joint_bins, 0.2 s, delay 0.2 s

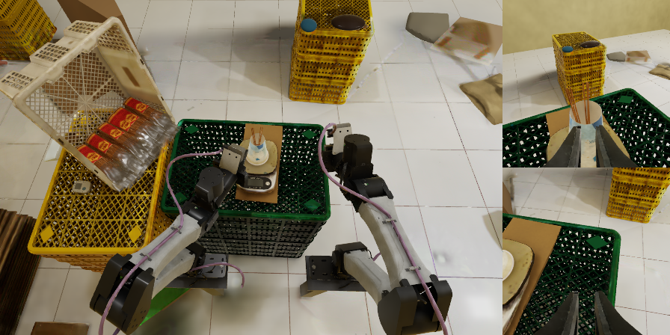R joints 9 54 42 -22 -1 0, 314 -178 221, 82 14 -56, 17 -99 -1, 11. L joints -28 52 17 28 -2 0, 295 78 219, 89 -44 -13, -45 -89 0, 10. Camera -142 39 958, 46 2 -89, 2 -100 -1

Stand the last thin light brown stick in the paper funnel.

done
